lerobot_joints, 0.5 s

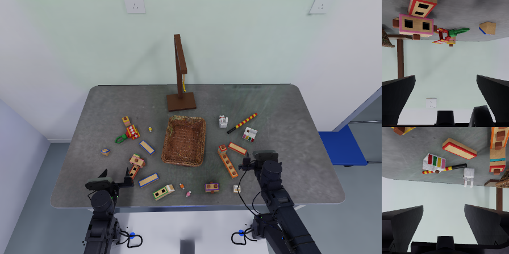R joints 6 38 21 -6 10 -5, 287 -304 163, 91 -3 -42, 0 100 -7, 61. L joints -3 0 0 -10 -4 -3, 242 301 122, 98 2 -22, -3 100 -3, 88. Camera -92 -8 955, 56 -2 -83, -3 -100 1
{"right_j1.pos": 5.8, "right_j2.pos": 38.4, "right_j3.pos": 21.0, "right_j4.pos": -6.3, "right_j5.pos": 9.7, "right_j6.pos": -4.8, "right_grip.pos": 69, "left_j1.pos": -3.1, "left_j2.pos": 0.5, "left_j3.pos": 0.0, "left_j4.pos": -9.9, "left_j5.pos": -3.6, "left_j6.pos": -3.5, "left_grip.pos": 100}

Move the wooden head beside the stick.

{"right_j1.pos": 7.7, "right_j2.pos": 59.9, "right_j3.pos": 35.3, "right_j4.pos": -5.2, "right_j5.pos": 10.1, "right_j6.pos": -1.4, "right_grip.pos": 68, "left_j1.pos": -3.1, "left_j2.pos": 0.5, "left_j3.pos": 0.0, "left_j4.pos": -9.9, "left_j5.pos": -3.6, "left_j6.pos": -3.5, "left_grip.pos": 100}
